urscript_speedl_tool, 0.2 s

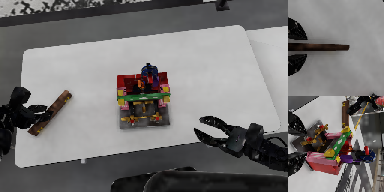R 200 714 159, -74 46 49, 55 0 83, 33. L -426 862 258, 28 87 41, 82 1 -57, 31. Camera 925, 0 93 36, 100 0 0

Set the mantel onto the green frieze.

speedl(in_tool([0.000, 0.000, 0.000, 0.00, 0.00, 0.00]), a=5) # right
rq_move(169) # right
speedl(in_tool([-0.003, 0.003, 0.014, 0.00, 0.00, 0.00]), a=5) # left
rq_move(174) # left
